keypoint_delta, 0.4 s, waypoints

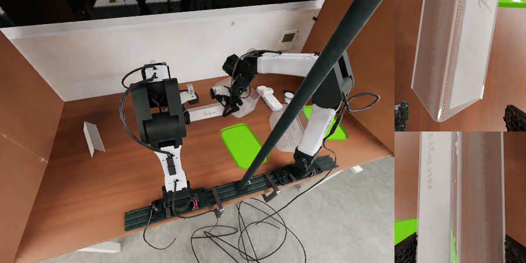R 118 524 536, -41 91 -10, -19 2 98, 61. L -53 518 490, 44 89 12, 33 -3 -94, 75. Camera 667, 0 79 61, 100 0 0

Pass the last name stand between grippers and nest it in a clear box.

R575500520472497530511496524 L387523445512501572428498527
